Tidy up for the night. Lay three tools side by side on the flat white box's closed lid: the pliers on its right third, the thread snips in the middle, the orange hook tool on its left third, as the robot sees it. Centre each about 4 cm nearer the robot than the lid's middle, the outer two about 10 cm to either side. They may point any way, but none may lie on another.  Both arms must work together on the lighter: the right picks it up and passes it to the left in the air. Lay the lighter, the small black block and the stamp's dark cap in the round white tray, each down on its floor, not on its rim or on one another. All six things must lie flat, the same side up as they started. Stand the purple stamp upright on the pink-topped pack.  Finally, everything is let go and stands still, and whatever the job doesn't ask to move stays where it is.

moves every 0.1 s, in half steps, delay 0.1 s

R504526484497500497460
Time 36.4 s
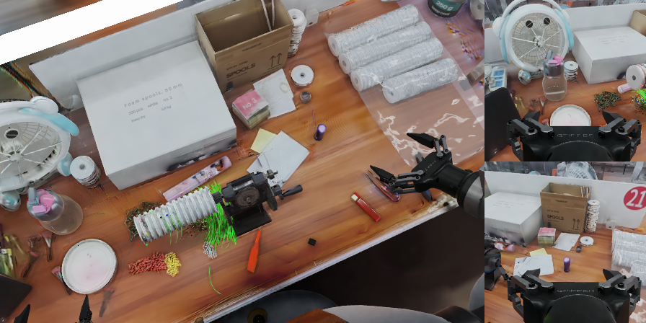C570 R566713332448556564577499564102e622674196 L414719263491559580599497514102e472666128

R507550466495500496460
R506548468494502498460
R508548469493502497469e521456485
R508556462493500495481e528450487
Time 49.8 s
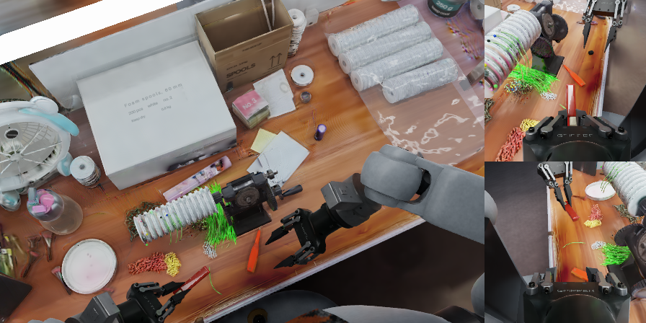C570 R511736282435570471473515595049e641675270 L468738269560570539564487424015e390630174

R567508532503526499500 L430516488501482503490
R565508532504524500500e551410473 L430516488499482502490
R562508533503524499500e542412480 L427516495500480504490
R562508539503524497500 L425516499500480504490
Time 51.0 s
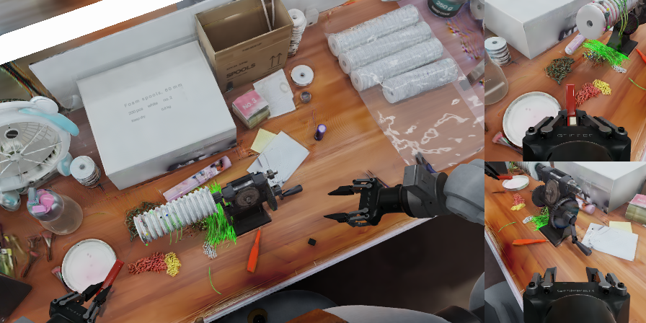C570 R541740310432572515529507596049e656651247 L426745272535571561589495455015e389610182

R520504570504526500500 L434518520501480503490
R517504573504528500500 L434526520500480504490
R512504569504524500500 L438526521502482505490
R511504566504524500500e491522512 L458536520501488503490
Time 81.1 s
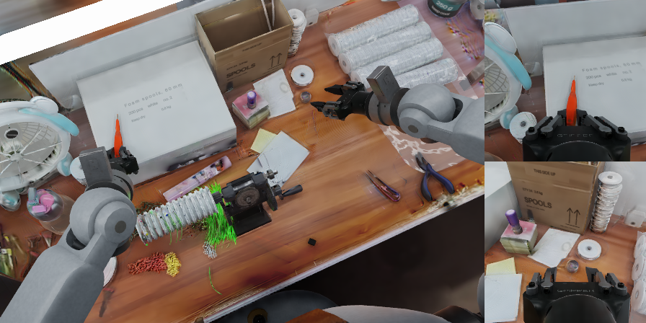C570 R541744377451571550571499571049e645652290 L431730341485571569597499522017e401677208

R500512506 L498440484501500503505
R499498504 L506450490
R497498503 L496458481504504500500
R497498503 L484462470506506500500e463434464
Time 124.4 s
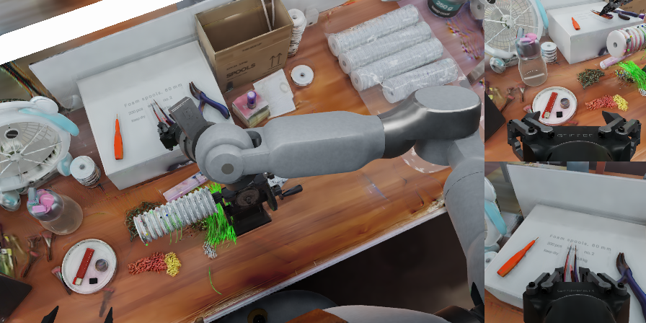C570 R453727355456570556578499563025e579672323 L422733261504564577600498496101e400604160

R497512501
R498516499
R498516499
R499514497
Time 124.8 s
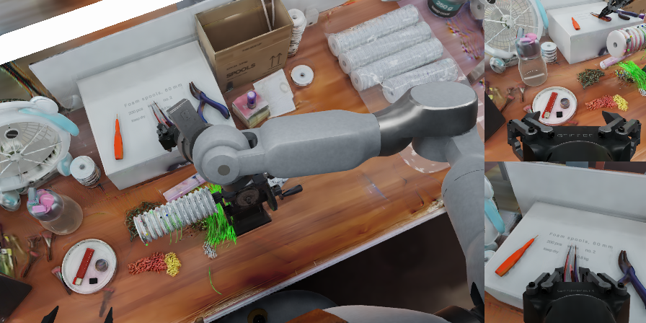C570 R453729355457571556578499562025e578670324 L422733261504564577600498496101e400604160

R500510496
R500506496
R499506497
R499504497
R499504497
R501504498
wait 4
R501502498500498500518
R501502498500498500518
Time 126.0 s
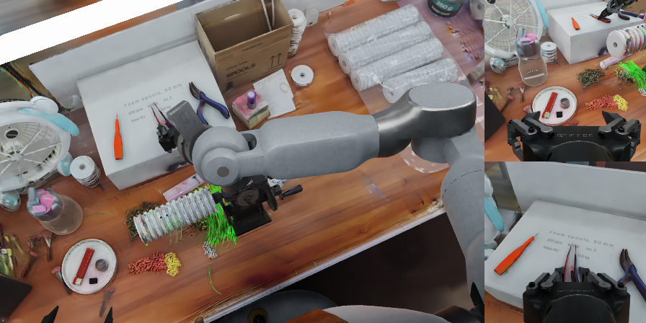C570 R452730355457571556578499562025e577671324 L422733261504564577600498496101e400604160

R502502501500500500514
hold
hold
hold
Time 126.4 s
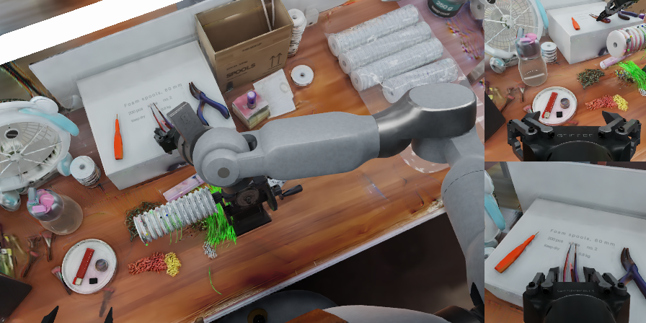C570 R453731355456571555578499563040e578671324 L422733261504564577600498496101e400604160

hold
R502490501
R503484499
R509448488
R514416482
R515398474506498507540
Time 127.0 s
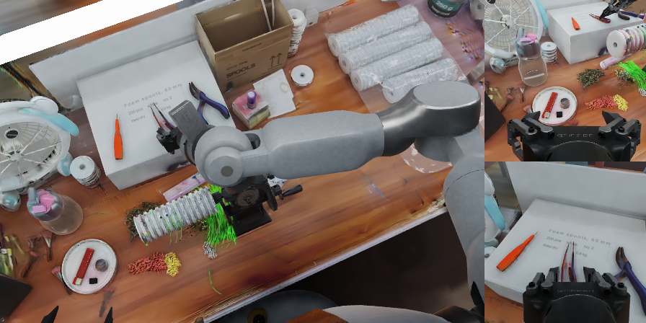C570 R455728353458572555578498562040e579670324 L422733261504564577600498496101e400604160

R520400465509498510540
R523420462509498510540
R520432465509498510531
R510462480507498505519
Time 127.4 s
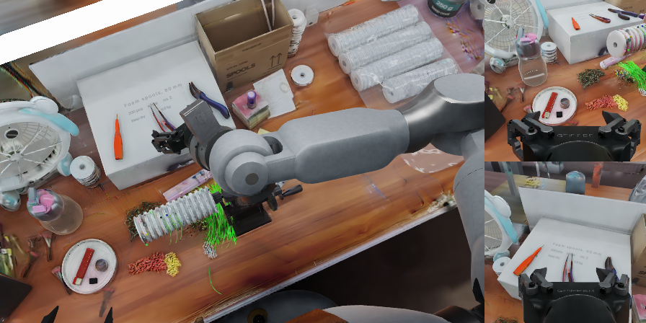C570 R459710348454567558578499562082e584666326 L422733261504564577600498496101e400604160

R499484491504498501509e500488506
R499494502e498490506
R500496500
hold
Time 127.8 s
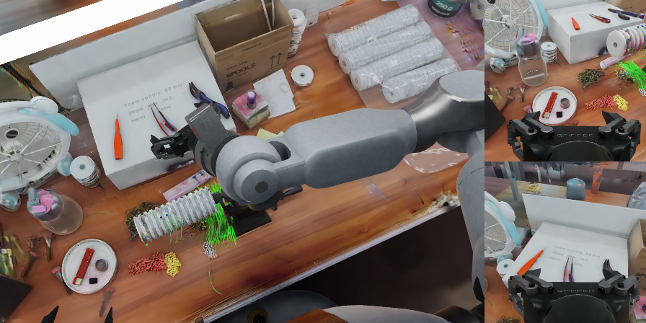C570 R461706345453565560578499563101e585665326 L422733261504564577600498496101e400604160

hold
hold
hold
hold
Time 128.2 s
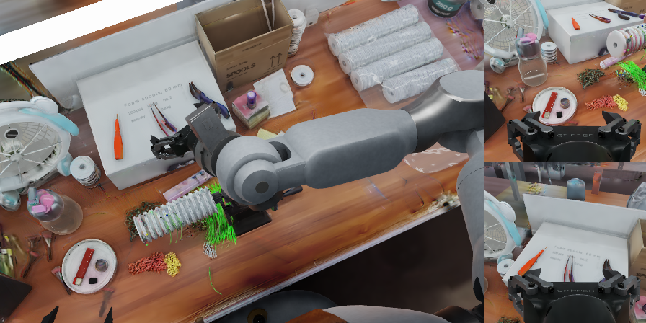C570 R460706345453565560578499563101e585665326 L422733261504564577600498496101e400604160

hold
hold
hold
hold
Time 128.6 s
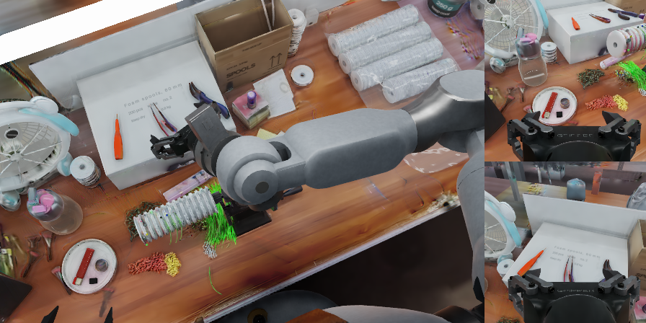C570 R460706345453564560578499563101e585665326 L422733261504564577600498496101e400604160

hold
hold
hold
hold
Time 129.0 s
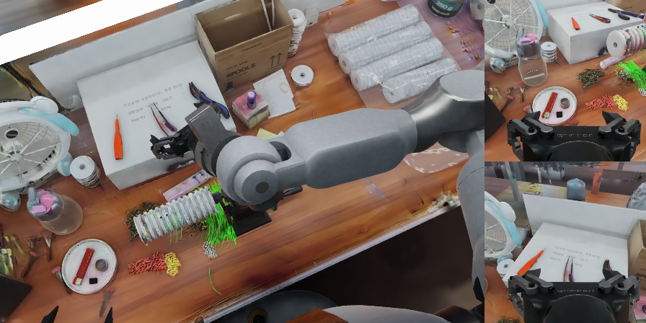C570 R460706345453564560578499563101e585665326 L422733261504564577600498496101e400604160

done
